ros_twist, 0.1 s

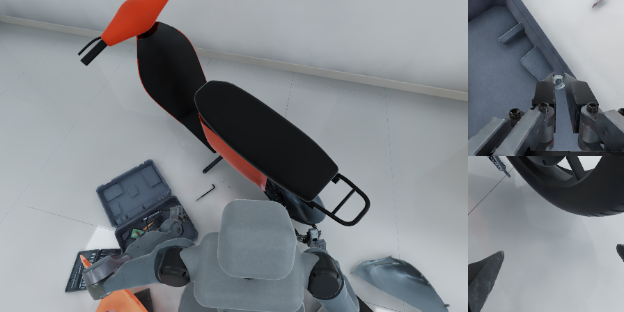R 306 -343 96, 79 19 -59, 24 -97 1, 101. L 336 369 83, 50 4 -86, 8 -100 0, 10. Camera -94 38 1515, 52 3 -86, 6 -100 0

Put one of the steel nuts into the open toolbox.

right_twist: {linear: {x: 0.000, y: 0.000, z: 0.000}, angular: {x: 0.00, y: 0.00, z: 0.00}}
right_gripper: {position: 0.101}
left_twist: {linear: {x: -0.080, y: 0.088, z: -0.031}, angular: {x: -0.03, y: -0.01, z: 0.01}}
left_gripper: {position: 0.000}
